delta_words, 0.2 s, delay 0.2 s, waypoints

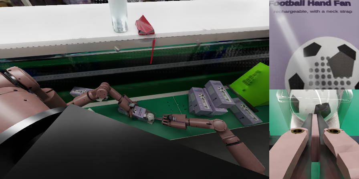R 159 639 216, -76 58 29, 35 0 94, 0. L 28 655 266, 66 71 -24, -34 0 -94, 78. Base. Head 19 53. Camera 681, 0 79 61, 100 1 0

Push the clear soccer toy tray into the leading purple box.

R left 2 away 1 tipleft 1 L right 1 up 1 near 2 tipaway 0 close 4 B500500500 E499500
